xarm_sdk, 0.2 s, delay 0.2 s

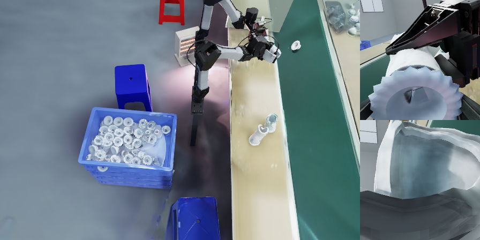R 409 -4 248, 75 58 -33, -18 -29 -94, 54. L 370 50 240, 39 -92 2, -92 -39 1, 69. Camera -53 -1111 1389, -3 46 -89, 100 7 0
right.set_servo_cartesian([408.6, -4.4, 248.4, -109.2, -6.4, -49.9])
right.set_gripper_position(469)
left.set_servo_cartesian([369.7, 49.9, 240.1, 24.0, -88.9, 88.8])
left.set_gripper_position(594)

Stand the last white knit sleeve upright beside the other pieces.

right.set_servo_cartesian([386.7, 22.2, 248.4, -108.9, -4.6, -42.9])
right.set_gripper_position(115)
left.set_servo_cartesian([367.9, 29.5, 240.6, 24.1, -88.9, 86.6])
left.set_gripper_position(240)
